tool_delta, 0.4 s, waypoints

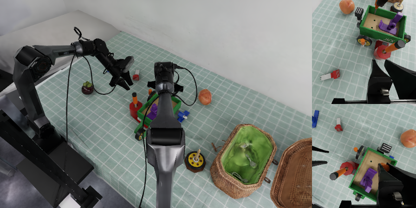R 39 668 590, 6 93 37, 98 1 -19, 17. L -130 695 659, 53 82 -20, -35 0 -94, 28. Camera 826, 0 79 62, 100 1 0

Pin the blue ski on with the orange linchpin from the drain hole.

R459590511502498506485 L500500500
